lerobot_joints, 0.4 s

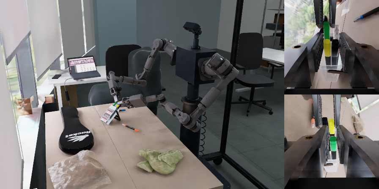R joints -76 86 112 -88 85 93 -129, 485 -156 134, 12 92 -38, 63 23 75, 10. L joints 44 99 -23 -85 24 48 -18, 471 -113 122, 67 -67 -32, -60 -23 -77, 21. Camera 938 1614 847, -32 -88 -34, -94 34 0
{"right_j1.pos": -75.8, "right_j2.pos": 86.2, "right_j3.pos": 112.5, "right_j4.pos": -88.4, "right_j5.pos": 85.0, "right_j6.pos": 93.3, "right_j7.pos": -128.7, "right_grip.pos": 13, "left_j1.pos": 44.4, "left_j2.pos": 99.1, "left_j3.pos": -22.9, "left_j4.pos": -85.2, "left_j5.pos": 23.9, "left_j6.pos": 47.7, "left_j7.pos": -17.8, "left_grip.pos": 27}

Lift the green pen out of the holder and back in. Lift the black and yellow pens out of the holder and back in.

{"right_j1.pos": -76.1, "right_j2.pos": 86.2, "right_j3.pos": 112.7, "right_j4.pos": -88.9, "right_j5.pos": 85.2, "right_j6.pos": 93.4, "right_j7.pos": -128.2, "right_grip.pos": 6, "left_j1.pos": 42.8, "left_j2.pos": 97.9, "left_j3.pos": -20.7, "left_j4.pos": -86.6, "left_j5.pos": 23.3, "left_j6.pos": 49.2, "left_j7.pos": -19.9, "left_grip.pos": 17}
